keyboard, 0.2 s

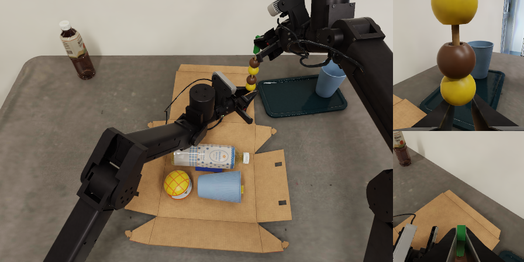R 140 426 552, -56 53 64, 76 0 65, 8. L 151 598 552, 84 5 54, 54 -1 -84, 16. Camera 718, -1 82 57, 100 1 0

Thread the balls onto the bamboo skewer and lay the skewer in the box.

R> f4 w1 x8 L> a1 f1 w1 x1
